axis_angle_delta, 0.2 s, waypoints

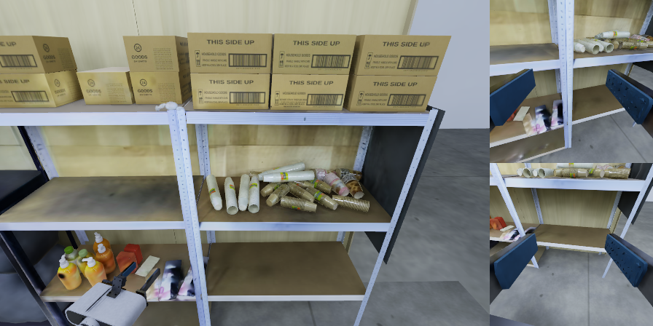R 303 -333 -29, 95 17 -27, 17 -98 0, 77. L 536 314 87, 95 -26 -15, -26 -97 0, 78. Base. Head 0 26. Camera 51 -2 696, 89 1 -45, 2 -100 0

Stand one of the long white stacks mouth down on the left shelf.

right position: 0.0 0.0 0.0; rotation: -0.91 0.32 0.25 0.1; gripper: 7.6
left position: 0.0 0.0 0.0; gripper: 7.7
base: 0.8 -0.6 0.0
